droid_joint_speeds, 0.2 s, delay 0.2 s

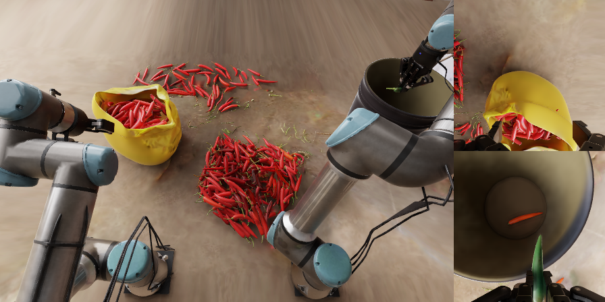R joints 49 -69 53 -73 -90 -146, 562 -606 415, 0 0 -100, -96 -27 0, 15. L joints 84 -131 113 -101 -87 -5, 321 417 422, 48 0 -88, 0 100 0, 87. Camera -157 36 1031, 56 -2 -83, 1 -100 3

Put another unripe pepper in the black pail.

[-0.01, 0.08, 0.26, -0.33, 0.00, -0.01, 0.83, 0.00, 0.00, 0.00, 0.00, 0.00, 0.00, 0.00]
